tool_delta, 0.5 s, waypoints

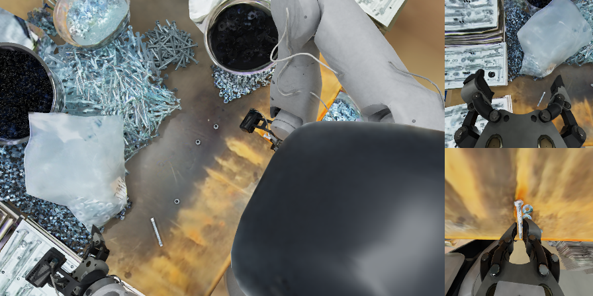R 176 1055 248, 0 100 -1, 53 0 85, 11. L -338 815 -61, -65 58 49, 61 1 79, 121. Camera 1071, 0 98 21, 100 0 0

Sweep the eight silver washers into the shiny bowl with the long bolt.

R498577499499501519494
